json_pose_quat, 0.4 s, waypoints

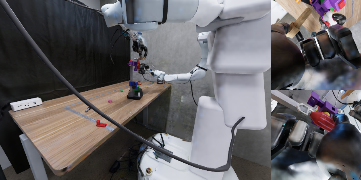R 457 45 295, -12 96 27, -99 -13 1, 27, tips -22 -143 244, -22 -182 245, -5 -143 145, 21 -137 143, 37 -147 131. L 368 137 328, 1 -4 -100, 18 -98 4, 13, tips -39 155 227, -40 179 226, -20 155 132, 0 156 130, 15 166 116. Camera 20 779 294, 52 -82 -26, -84 -54 0
{"right": {"position": [0.457, 0.045, 0.295], "rotation": [0.522, -0.452, 0.402, 0.601], "gripper": 0.027, "thumb": [-0.022, -0.143, 0.244], "index": [-0.022, -0.182, 0.245], "middle": [-0.005, -0.143, 0.145], "ring": [0.021, -0.137, 0.143], "little": [0.037, -0.147, 0.131]}, "left": {"position": [0.368, 0.137, 0.328], "rotation": [0.022, 0.996, 0.090, 0.002], "gripper": 0.013, "thumb": [-0.039, 0.155, 0.227], "index": [-0.040, 0.179, 0.226], "middle": [-0.020, 0.155, 0.132], "ring": [0.000, 0.156, 0.130], "little": [0.015, 0.166, 0.116]}}

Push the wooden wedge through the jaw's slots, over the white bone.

{"right": {"position": [0.458, 0.045, 0.285], "rotation": [0.522, -0.452, 0.397, 0.605], "gripper": 0.000, "middle": [-0.005, -0.142, 0.145], "ring": [0.021, -0.138, 0.143]}, "left": {"position": [0.369, 0.137, 0.328], "rotation": [0.021, 0.996, 0.090, 0.002], "gripper": 0.000}}
